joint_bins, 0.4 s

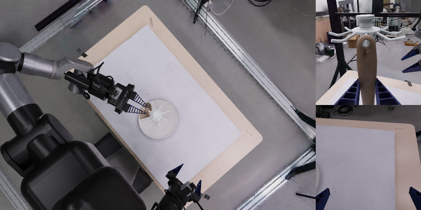R joints 48 -21 13 -144 -8 30 -87, 248 -223 207, 82 11 -57, 13 -99 -1, 103. L joints -6 84 -48 -119 22 -41 68, 277 108 361, 37 -93 1, -93 -37 -2, 21. Camera 276 36 1275, 5 6 -100, 76 -65 0

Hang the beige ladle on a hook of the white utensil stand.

128 128 128 128 128 128 128 255 127 128 128 128 128 128 128 0
